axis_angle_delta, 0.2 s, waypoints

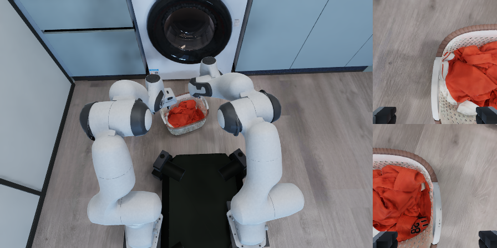R 675 -97 235, 0 0 -100, 34 -94 0, 76. L 576 174 232, -1 -1 -100, 35 -94 1, 78. Camera -114 19 1321, 48 1 -88, -3 -100 -2

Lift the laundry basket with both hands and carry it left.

right position: 0.2 0.0 -0.1; rotation: -0.04 0.09 1.00 0.6; gripper: 7.8
left position: 0.2 0.0 0.0; rotation: 0.61 -0.76 0.24 0.6; gripper: 7.8
